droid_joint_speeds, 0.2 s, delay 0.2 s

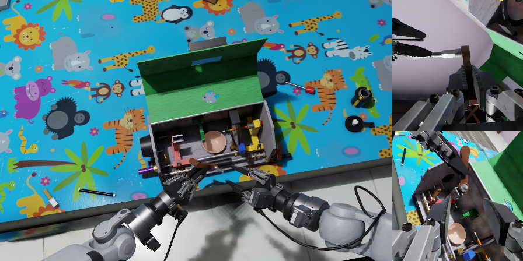R joints -50 17 -30 131 14 -10 10, 371 -54 539, 65 63 -42, 74 -39 55, 40. L joints 23 -30 62 -106 91 25 -19, 405 7 529, 54 -84 -3, 65 44 -61, 8. Camera 105 84 1605, 35 -6 -93, -17 -99 0

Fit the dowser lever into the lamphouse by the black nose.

[0.00, 0.00, 0.00, 0.00, 0.00, 0.00, 0.00, 0.61, 0.02, 0.00, -0.03, 0.00, 0.01, -0.01, 0.00, 1.00]
